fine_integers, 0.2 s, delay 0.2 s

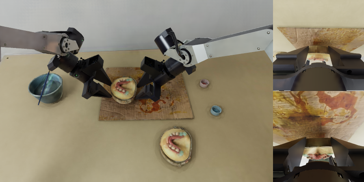R 375 14 40, 10 66 -75, -99 16 0, 52. L 385 115 44, -2 -66 -75, 100 -3 0, 53. Camera -66 46 515, 68 -4 -73, -6 -100 -1
37520,1419,3996,-16364,19128,6224,5185,38531,11542,4382,18268,17794,-6988,5252

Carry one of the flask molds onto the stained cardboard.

45128,2857,5369,-16416,18166,6569,5167,46136,8153,4609,18343,17075,-7403,5197
